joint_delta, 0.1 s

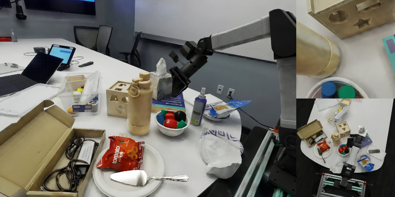R joints -8 113 90 -43 -35 -16, 432 24 145, 42 52 -75, 36 -85 -39, 45. Camera 74 569 429, 62 -65 -44, -70 -71 7

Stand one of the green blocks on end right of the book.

R517546499549514534490
